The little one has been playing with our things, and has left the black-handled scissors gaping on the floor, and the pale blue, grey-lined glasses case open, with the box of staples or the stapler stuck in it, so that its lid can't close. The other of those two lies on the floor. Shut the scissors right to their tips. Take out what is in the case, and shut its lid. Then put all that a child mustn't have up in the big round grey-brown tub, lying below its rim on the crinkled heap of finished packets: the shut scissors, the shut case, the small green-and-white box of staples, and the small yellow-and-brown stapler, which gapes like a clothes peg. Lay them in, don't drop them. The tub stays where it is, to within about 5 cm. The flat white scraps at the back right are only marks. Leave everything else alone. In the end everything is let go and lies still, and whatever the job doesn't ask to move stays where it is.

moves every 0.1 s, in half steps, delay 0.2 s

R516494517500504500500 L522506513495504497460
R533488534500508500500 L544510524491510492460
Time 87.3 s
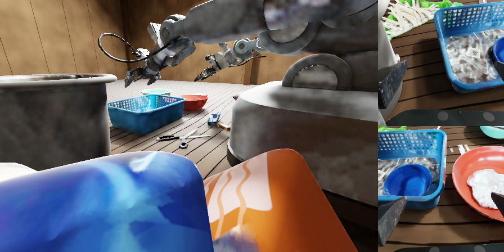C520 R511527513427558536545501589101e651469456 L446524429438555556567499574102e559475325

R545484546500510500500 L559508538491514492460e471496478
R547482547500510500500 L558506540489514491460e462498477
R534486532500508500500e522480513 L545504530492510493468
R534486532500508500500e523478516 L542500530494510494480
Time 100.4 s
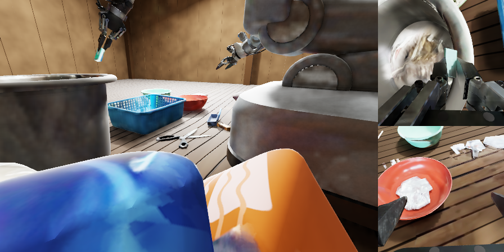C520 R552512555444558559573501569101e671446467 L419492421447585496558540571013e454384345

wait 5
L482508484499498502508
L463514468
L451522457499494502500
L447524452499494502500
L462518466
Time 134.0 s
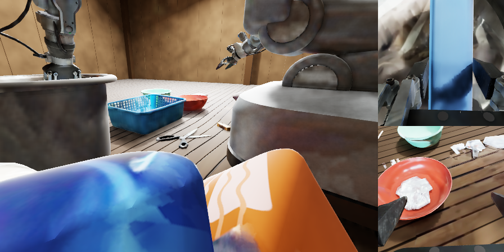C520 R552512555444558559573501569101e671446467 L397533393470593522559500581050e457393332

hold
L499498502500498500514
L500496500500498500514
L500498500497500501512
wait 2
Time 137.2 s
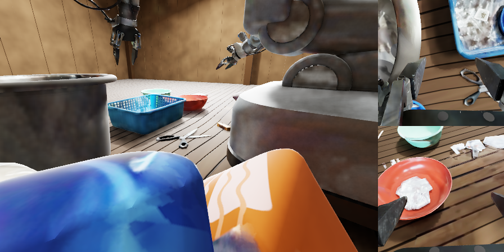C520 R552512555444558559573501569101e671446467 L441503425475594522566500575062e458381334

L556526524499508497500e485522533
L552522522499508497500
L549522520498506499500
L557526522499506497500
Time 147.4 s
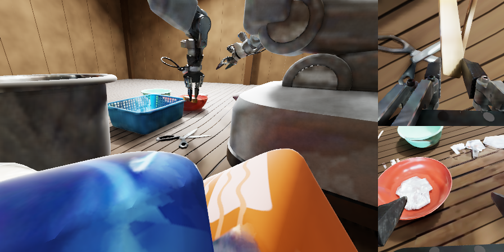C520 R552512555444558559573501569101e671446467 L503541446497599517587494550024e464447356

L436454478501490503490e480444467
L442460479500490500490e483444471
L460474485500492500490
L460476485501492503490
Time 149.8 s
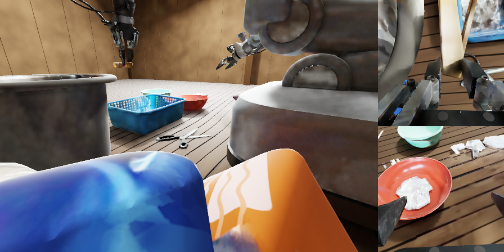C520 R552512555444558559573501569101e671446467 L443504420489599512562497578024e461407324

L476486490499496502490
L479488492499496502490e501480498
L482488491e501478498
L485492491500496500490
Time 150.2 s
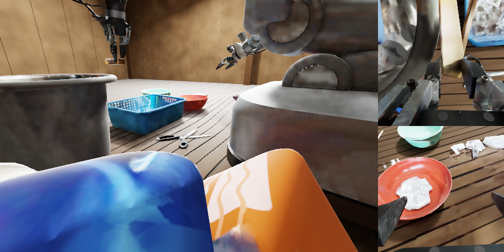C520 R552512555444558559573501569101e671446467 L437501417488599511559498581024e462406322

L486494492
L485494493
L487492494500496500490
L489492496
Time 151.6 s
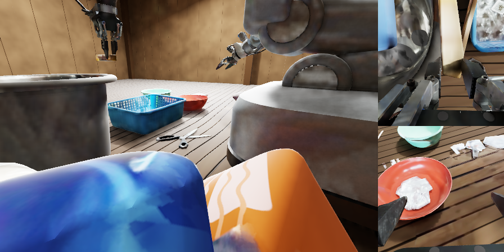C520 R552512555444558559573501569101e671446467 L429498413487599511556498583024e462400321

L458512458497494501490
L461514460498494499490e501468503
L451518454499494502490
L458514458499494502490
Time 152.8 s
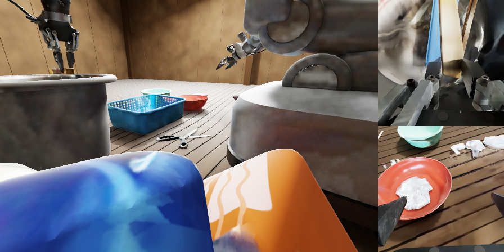C520 R552512555444558559573501569101e671446467 L404508389486599509545499589024e463387322

L460514457499492502490
L461518456497492501490
L456522457498494499490e486492527
L460518457497494501490e487486529
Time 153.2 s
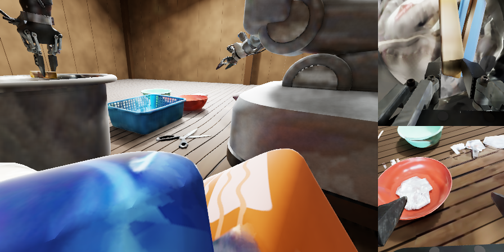C520 R552512555444558559573501569101e671446467 L396511382485598508541499591024e461386325

L460524457496494502490
L457534460499492502490
L466530463497492501490
L475540468e482508538
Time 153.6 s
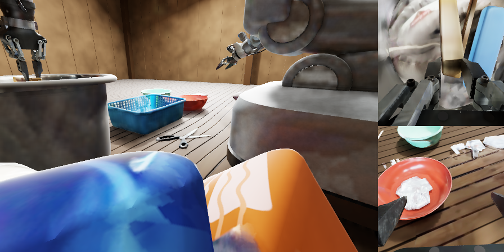C520 R552512555444558559573501569101e671446467 L388515376484598507538499593024e459386330

L478548482e479512546
L484550472
L490542478
L495536490
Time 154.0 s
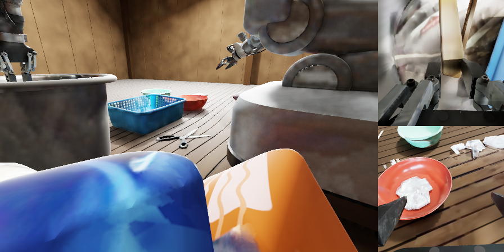C520 R552512555444558559573501569101e671446467 L383522372484598507536499593024e456388336

L498530496e489508530
L498524496e490504532
L498518492
L500516493
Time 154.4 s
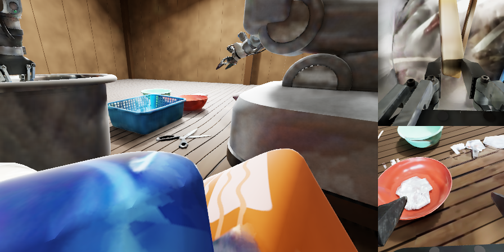C520 R552512555444558559573501569101e671446467 L382530370484598506535500594024e454392341

L502516497
L501516498
L500516500e494502525
L499512502e492498528
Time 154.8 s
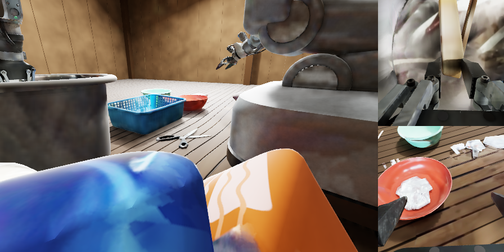C520 R552512555444558559573501569101e671446467 L382533369484599506536501593024e453393344

L500506493
L498502492
L500502496
hold
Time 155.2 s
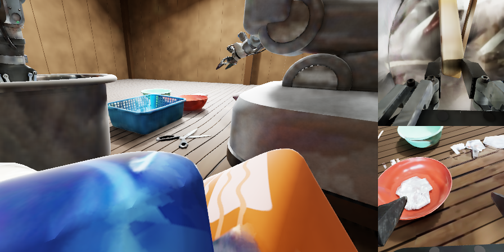C520 R552512555444558559573501569101e671446467 L381535369484599506536500593024e452393347

hold
L501500498500500500514
L501500498500500500514
L501500498500500500512
hold
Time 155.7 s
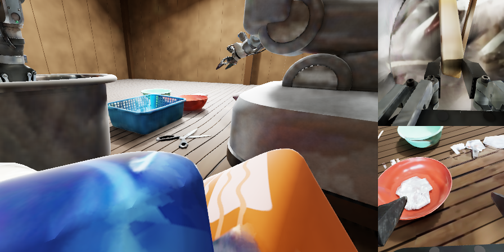C520 R552512555444558559573501569101e671446467 L381535369484598506535500594028e452393347

hold
hold
hold
L502466501500500500540
L506434501500500500540
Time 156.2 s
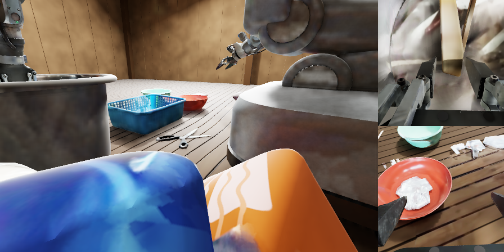C520 R552512555444558559573501569101e671446467 L381535369484599506535500594036e452393347

L524416519502510501540
L548416536503522499533
L575426554504530498522
L584434562505536499511e530424481
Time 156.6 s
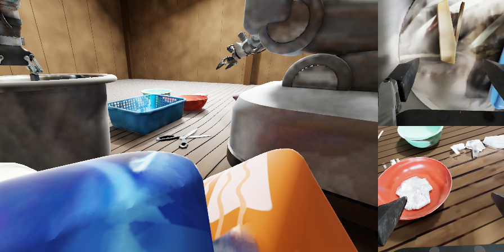C520 R552512555444558559573501569101e671446467 L383524369483598506538501593078e454385342

L591440566505538499500e528426492
L588442560503538499500
L578456552503532499500
L569466544503528499500
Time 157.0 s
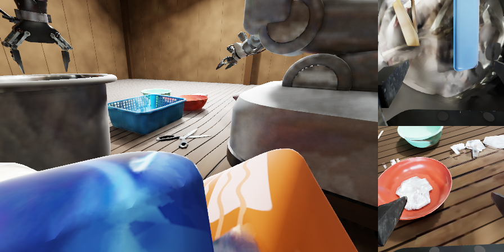C520 R552512555444558559573501569101e671446467 L400509382486598513562499578099e461369337

L562474537501526498500e516462508
L562476537503530499500e515462514
L564480534502534501500
L544490520501522498500
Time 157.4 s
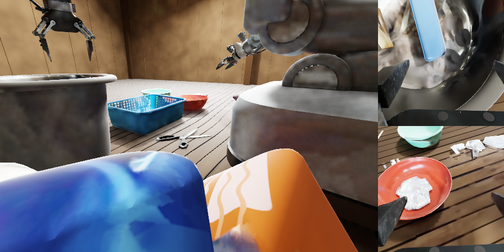C520 R552512555444558559573501569101e671446467 L413502391489598517577498563099e465361335

L541492520501524498500
L547492523502532501500
L561496530503536499500
L562500526503538499500
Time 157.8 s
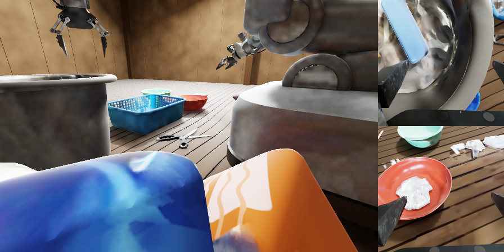C520 R552512555444558559573501569101e671446467 L421499394492598519587497549099e467357336

L560506525503538499500
L559508522503536499500e498508492
L559514522503538499500e496516488
L560520525503538499500
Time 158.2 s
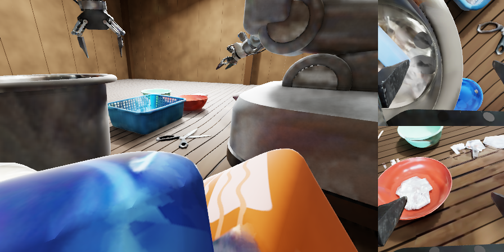C520 R552512555444558559573501569101e671446467 L434499401498597523598497519099e468355337

L556526524503536499500
L556530520503536499500e482522510
L554540519503532499500e478530510
L557546522502528497500
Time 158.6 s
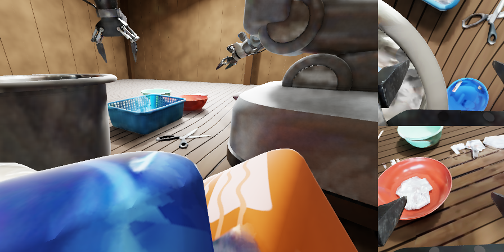C520 R552512555444558559573501569101e671446467 L445504405504597525600498492099e466358338

L537532513501516498500
L532534512500512500500
L537548516502516501500
L537544513501514498500
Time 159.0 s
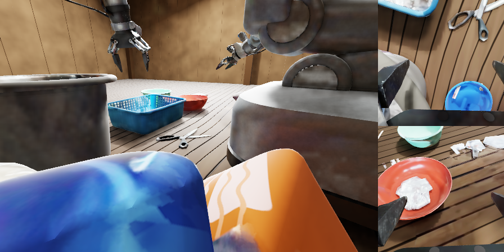C520 R552512555444558559573501569101e671446467 L453511408509596525597498475099e462363342

L533548511498512499500
L530556516502516501500e474548528
L527548509501512498500e480544518
L525550508500510500500
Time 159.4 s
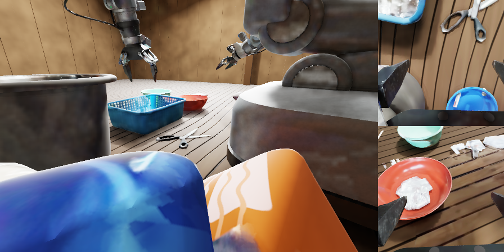C520 R552512555444558559573501569101e671446467 L461521411511596525594498465099e457369348

L524558514501514503500
L526550511500512500500
L523552509500512500500
L524558514502514501500e484554530
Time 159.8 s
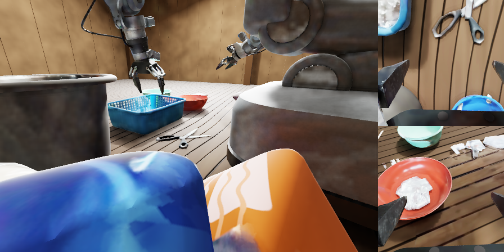C520 R552512555444558559573501569101e671446467 L466530413513596524590498457099e454377354

L524550510501512498500e489548522
L524550510501510498500
L524558514502514501500
L523550509500512500500
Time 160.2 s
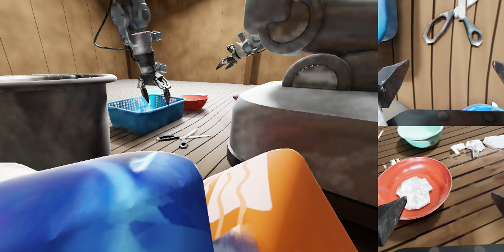C520 R552512555444558559573501569101e671446467 L472542415516596523586498448099e451387361

L522552511500512500500
L521560515502514501500
L522552511502510501500e498552522
L515550509502510501500e501550517
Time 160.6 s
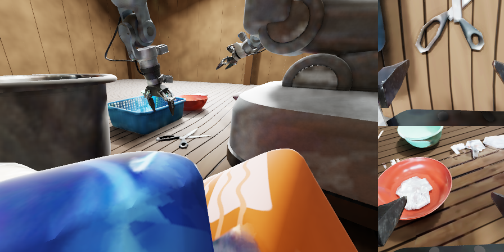C520 R552512555444558559573501569101e671446467 L477552417518596522580498440099e450396368

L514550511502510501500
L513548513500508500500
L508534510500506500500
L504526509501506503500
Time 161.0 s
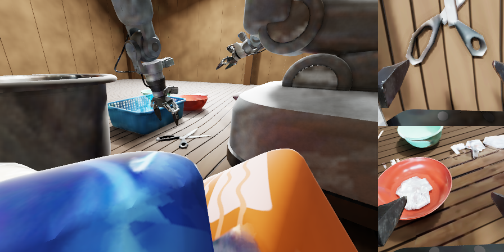C520 R552512555444558559573501569101e671446467 L481562419520596521575499434099e450405373

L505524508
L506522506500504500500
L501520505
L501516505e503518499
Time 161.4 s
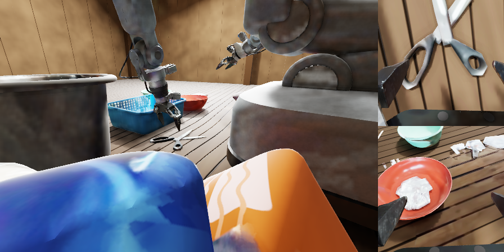C520 R552512555444558559573501569101e671446467 L483568420520596521573500431099e451410377

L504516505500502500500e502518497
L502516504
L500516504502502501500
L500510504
